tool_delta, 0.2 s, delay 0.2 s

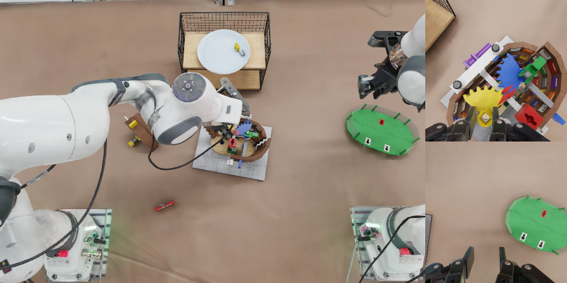R 433 784 405, 1 100 0, 100 -1 1, 34. L 7 884 350, 21 97 14, 56 0 -83, 21. Camera 1065, -3 95 32, 100 3 0

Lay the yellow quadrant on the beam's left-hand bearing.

R500500500500500500501 L500500500501500500480
